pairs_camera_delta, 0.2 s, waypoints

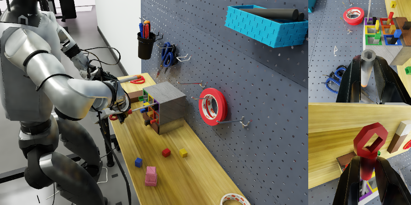R -104 40 809, 3 38 92, -44 -82 36, 17. L -149 -79 955, 83 31 -47, -1 85 53, 15. Camera 605, 0 -84 -55

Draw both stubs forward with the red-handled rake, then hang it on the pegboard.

R: position x=-14 y=+3 z=-6 rotation rx=+0.1 ry=+0.2 rz=+0.7 grip=-17 | L: position x=+0 y=+0 z=+0 rotation rx=+0.1 ry=+0.0 rz=+0.1 grip=-15
